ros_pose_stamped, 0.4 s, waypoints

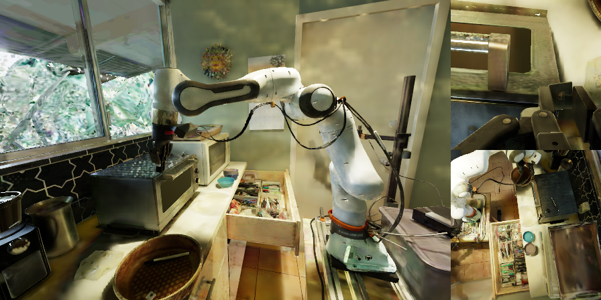R 666 261 295, 21 1 -98, -22 97 -3, 20. Camera 202 768 495, 36 -91 -21, -93 -36 -4
pose: {position: {x: 0.6660, y: 0.2609, z: 0.2948}, orientation: {x: -0.113, y: 0.988, z: -0.005, w: 0.108}}
gripper: {position: 0.0199}

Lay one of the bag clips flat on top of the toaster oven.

pose: {position: {x: 0.7405, y: 0.1984, z: 0.2976}, orientation: {x: -0.123, y: 0.987, z: 0.014, w: 0.102}}
gripper: {position: 0.0000}
